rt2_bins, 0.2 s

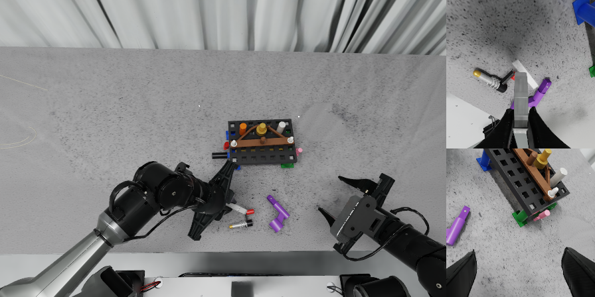R 195 -180 146, 64 45 -63, 77 -47 44, 70. L 183 42 106, 7 -45 -89, 85 -44 29, 11. Camera 61 52 740, 37 0 -93, 2 -100 0

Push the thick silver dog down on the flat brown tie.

0 129 123 130 150 130 110 75 135 130 129 143 110 111 255
